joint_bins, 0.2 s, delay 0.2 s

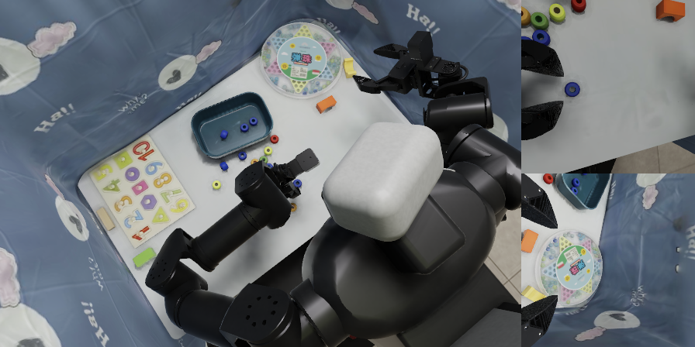R joints 19 -7 -29 -154 19 69 59, 378 -352 247, 80 17 -57, 24 -97 4, 92. L joints -43 33 -79 -130 10 77 -38, 247 -30 63, -6 -39 -92, -99 13 0, 35. Camera 117 188 1157, 19 -14 -97, -60 -80 0

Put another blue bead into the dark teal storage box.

128 128 128 128 128 128 128 255 133 122 123 143 124 117 133 98
